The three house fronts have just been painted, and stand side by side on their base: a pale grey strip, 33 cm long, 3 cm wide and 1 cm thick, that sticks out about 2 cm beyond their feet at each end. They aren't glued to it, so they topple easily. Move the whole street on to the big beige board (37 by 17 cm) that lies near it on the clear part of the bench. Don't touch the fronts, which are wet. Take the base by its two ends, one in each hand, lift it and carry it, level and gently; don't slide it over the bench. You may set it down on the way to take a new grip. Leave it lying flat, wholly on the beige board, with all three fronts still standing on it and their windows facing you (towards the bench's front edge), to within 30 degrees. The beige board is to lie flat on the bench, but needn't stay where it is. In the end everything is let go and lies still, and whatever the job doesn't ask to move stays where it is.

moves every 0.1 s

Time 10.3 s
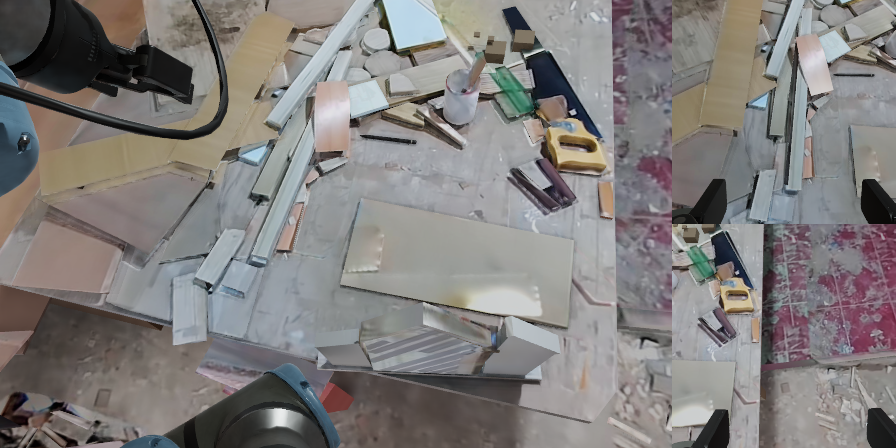C560 R603592298512587548597500475088 L440595341511588545597499477088

R497506499500497500500 L501506497499497499500
R494511499501494501500 L502512494497494498500
R489523498502487501500 L504524488494488496500
R485530497503483502500 L505532484492484494500
R480542495503476502500 L508544478489478492500
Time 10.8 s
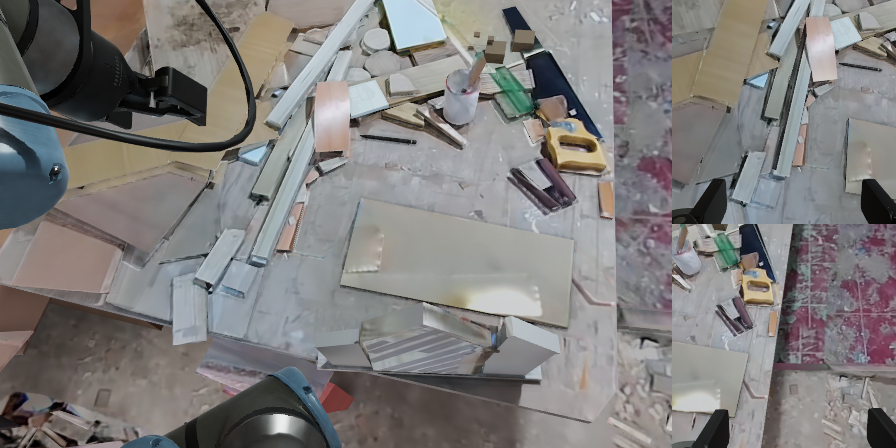C560 R599601297502586551600502492088 L441605337510591540599492494088

R477548494504473503500 L509549475488476491500
R475552493504471503500 L511553473487474491500
R475551493505471503500 L511553473487474491500
R475551494504471503500 L513553473486473491500
R476552494504471503500 L513553473487473490500
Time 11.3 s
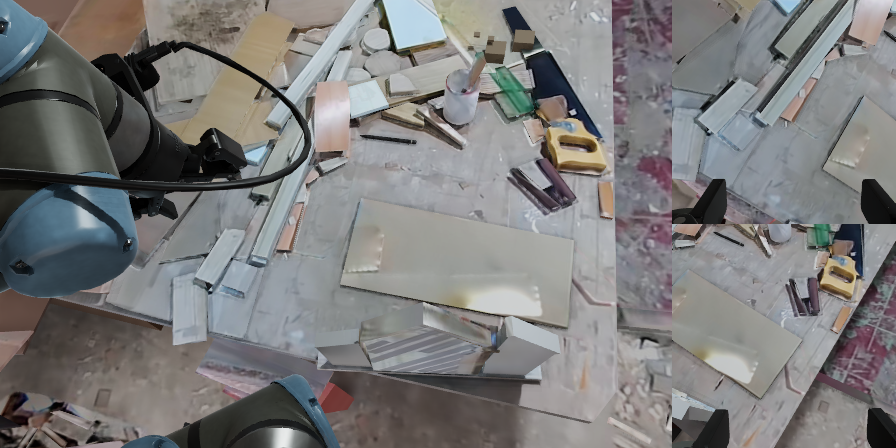C560 R587624294474582551593506537088 L446628325510596524591481537088

R475552494504471503500 L514553472487473490500
R475552493504471503500 L514553472487473490500
R475552493504471503500 L514552473486473491500
R476552493504472503500 L515552473486474491500
R476552493505472503500 L515552473487474491500
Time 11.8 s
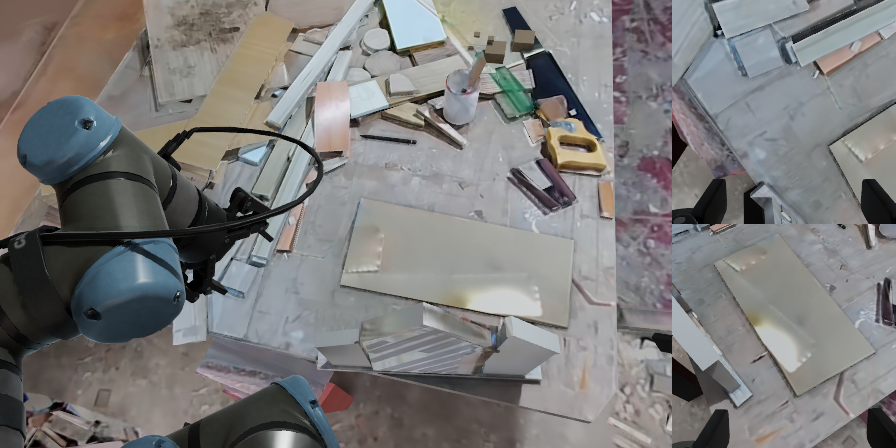C560 R576648291450577539566506575088 L453653313518598509564481575088

R475552493504471503500 L516552474487473490500
R475552493504471503500 L517552474487473490500
R475552493504471503500 L517551474487473490500
R478548493504474503500 L516547476488476492500
R480543493503476503500 L514542479489477493500
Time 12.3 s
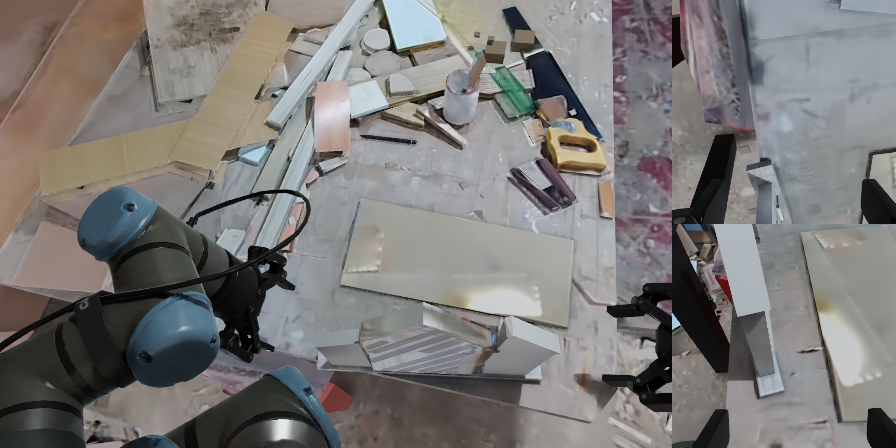C560 R566671288434573517527502596088 L461675301531595500526492596088

R484534495503481502500 L512533483491482494500
R486528496502484502500 L510528486493485494500
R491518497502489501500 L507518491496491496500
R494512498501492501500 L505513494497494498500
R497505500501497500500 L502505498498497500500
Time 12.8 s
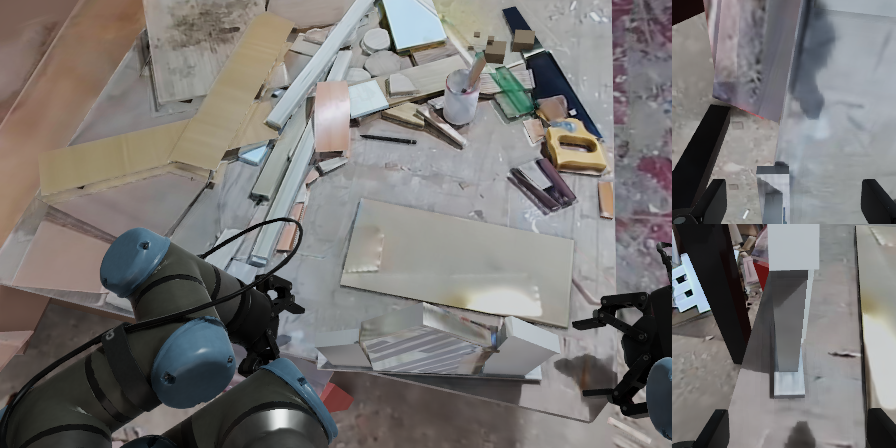C560 R561681286430571505507500600088 L464685296537593498507499600088

R498502501 L501502499
hold
hold
hold
R497504500500500500492 L502503498501500500492
R493508499500500500492 L504506495500500500492
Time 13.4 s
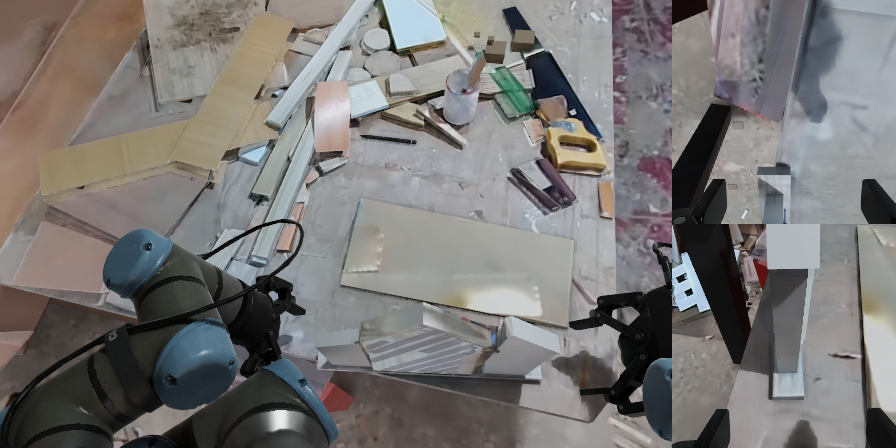C560 R560682286430571505507500600083 L465686295537593498507500600084

R487514498500500500478 L509511492500500500477
R484517498500500501485 L511513491500500500484
R482519499499499501473 L513515491500500500471
R483518499499500500486 L512514493500500499485
R485514500500500500480 L511511495500500500479
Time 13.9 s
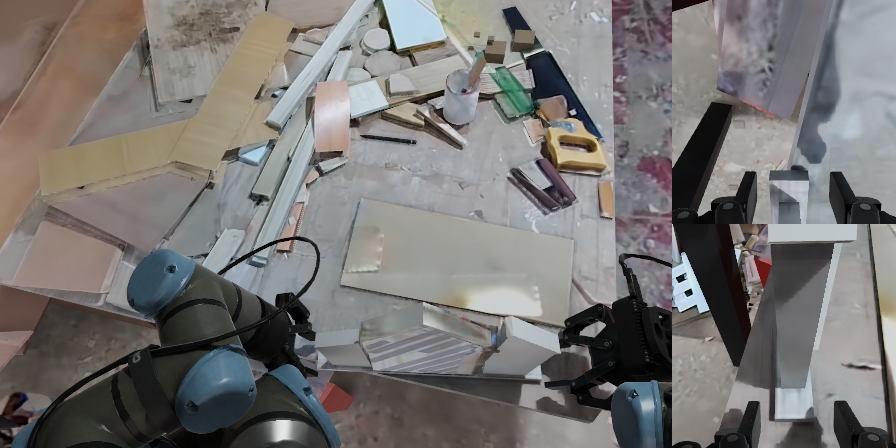C560 R553690286430571505507500600051 L470692292537593498507500600051

R489512500500500500492 L509509497500500500492
R493508500500500500489 L506506498500500500489
R494506500 L504505499
R497503499 L502502500
R499502500
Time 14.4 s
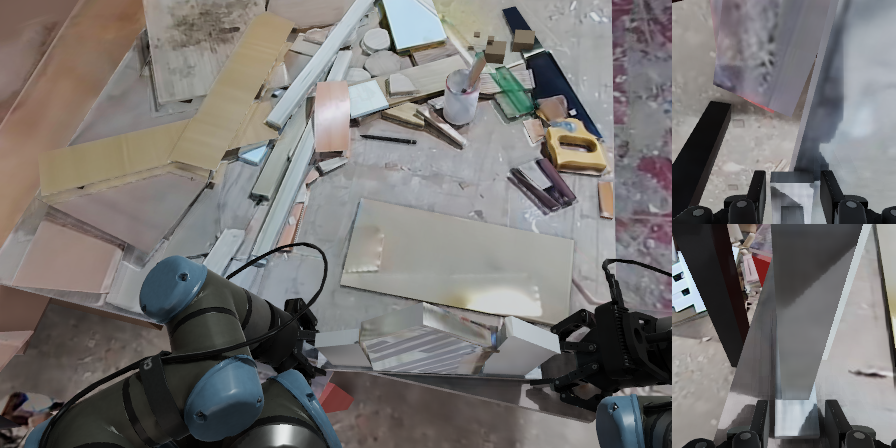C560 R550693286430571505507500600040 L472694292538593498507500600040

hold
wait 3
R500500501500500500495 L500501499500500500495
R500501501500500500495 L500501499500500500495
R500500500500500500490 L500501499500500500490
R500500500500500500494 L500500500500500500494
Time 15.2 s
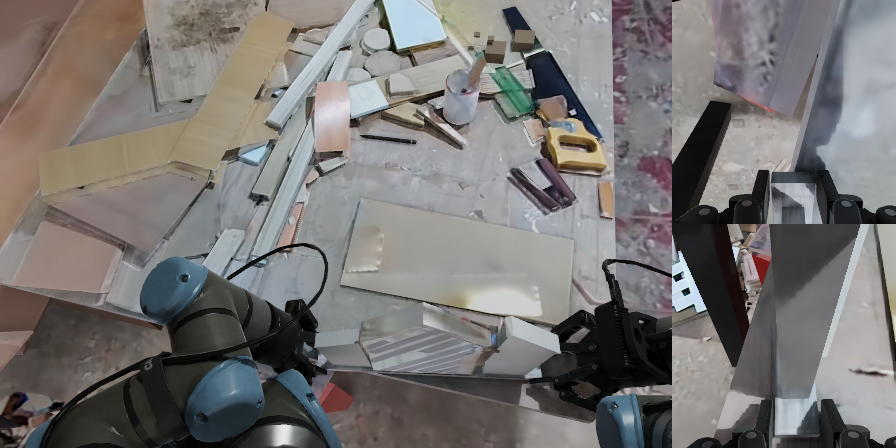C560 R550693286430571505507500600032 L472694291538593498507500600032

R500499500500500500487 L500499500500500500487
R500499500500500500493 L500499500500500500492
R500497500500500500491 L500497500500500500491
R500495500500500500491 L500496500500500500491
R500493501 L500493501
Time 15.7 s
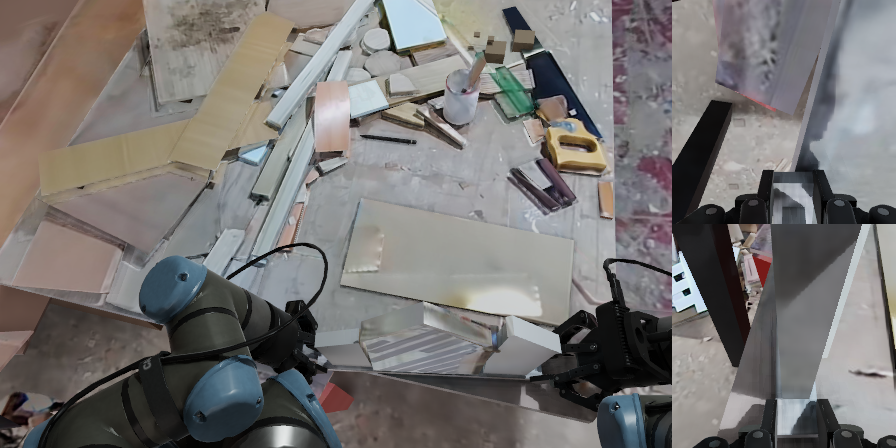C560 R550692286430571505507500600029 L472693291538593497507500600029

R500492502 L500492501
R501491503 L501491503
R502491503 L502491503
R502492503 L502492503
R501494503 L501494503
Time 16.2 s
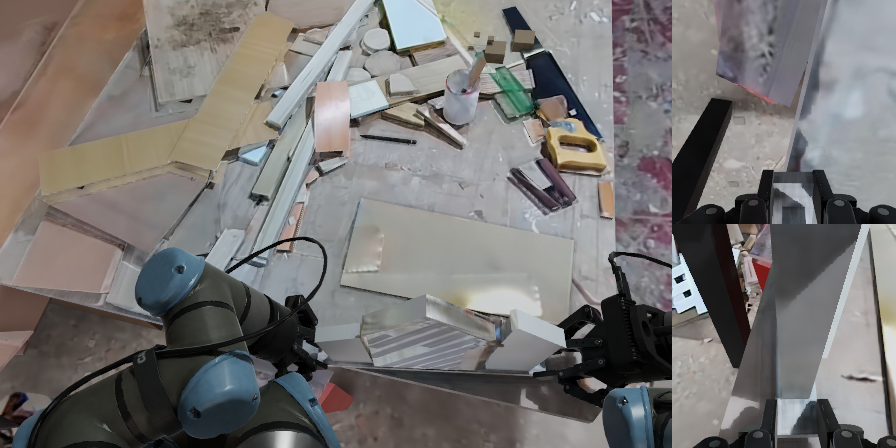C560 R551688287430571505507500600029 L473690292538593497506500600029

R500496502 L501496502
R500498501 L500498501
hold
hold
hold
